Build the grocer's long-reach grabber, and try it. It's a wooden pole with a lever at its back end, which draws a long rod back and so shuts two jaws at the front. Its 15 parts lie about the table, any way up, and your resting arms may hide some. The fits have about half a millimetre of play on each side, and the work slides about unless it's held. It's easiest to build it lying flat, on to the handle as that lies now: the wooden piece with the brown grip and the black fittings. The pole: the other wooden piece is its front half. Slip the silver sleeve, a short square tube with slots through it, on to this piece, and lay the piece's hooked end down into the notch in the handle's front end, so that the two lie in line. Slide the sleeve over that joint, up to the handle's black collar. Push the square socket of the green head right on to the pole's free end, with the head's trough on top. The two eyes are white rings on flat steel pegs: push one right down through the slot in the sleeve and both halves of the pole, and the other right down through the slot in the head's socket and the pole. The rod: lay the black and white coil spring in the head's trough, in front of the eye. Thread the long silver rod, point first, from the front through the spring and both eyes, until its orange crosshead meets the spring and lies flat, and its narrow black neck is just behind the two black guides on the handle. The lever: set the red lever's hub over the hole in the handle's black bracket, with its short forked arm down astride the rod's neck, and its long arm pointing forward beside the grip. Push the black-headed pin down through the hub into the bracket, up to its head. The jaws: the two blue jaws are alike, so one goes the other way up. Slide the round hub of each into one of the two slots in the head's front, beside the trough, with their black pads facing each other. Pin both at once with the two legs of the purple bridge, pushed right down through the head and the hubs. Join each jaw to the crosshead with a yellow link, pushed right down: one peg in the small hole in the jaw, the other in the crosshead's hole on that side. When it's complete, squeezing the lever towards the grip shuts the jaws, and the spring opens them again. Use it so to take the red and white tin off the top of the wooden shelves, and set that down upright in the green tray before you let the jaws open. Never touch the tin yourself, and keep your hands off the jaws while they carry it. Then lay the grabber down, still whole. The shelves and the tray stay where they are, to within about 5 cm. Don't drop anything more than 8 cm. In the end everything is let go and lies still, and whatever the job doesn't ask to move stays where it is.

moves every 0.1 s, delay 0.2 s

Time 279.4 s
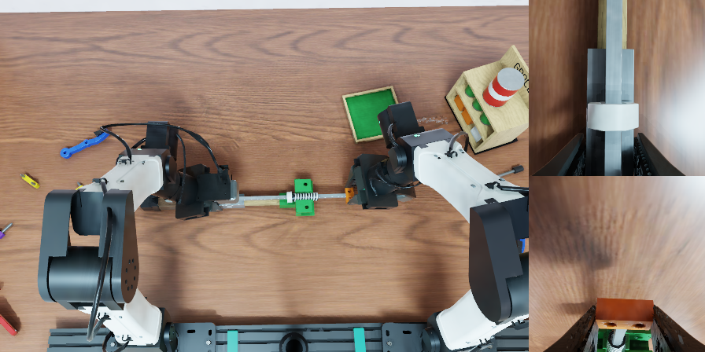C571 R535719312456590497510501400031 L469726315550587500501500400024

R490503505
R490503505
R491504505
R491504505
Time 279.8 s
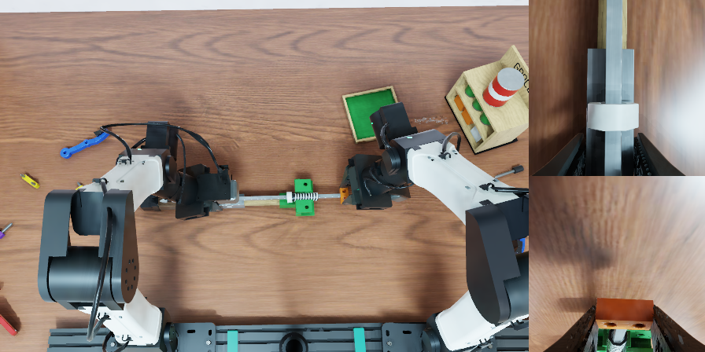C571 R532719312456590498510502400031 L469726315550587500501500400024

R490504505
R490504504
R490504504
R489505504498502499490
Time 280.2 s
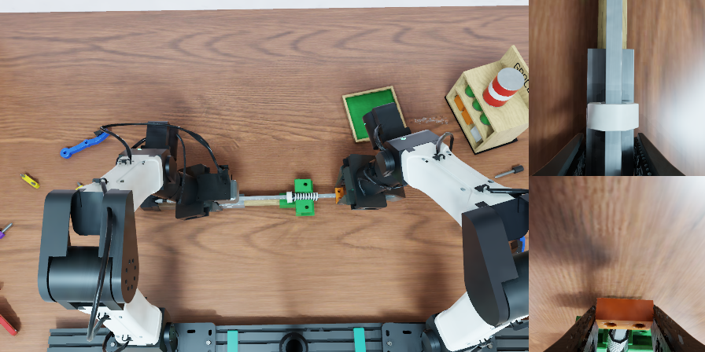C571 R529719312457590498510503401031 L469726315550587500501500400024

R489505505
R489505505
R490505505
R490505505
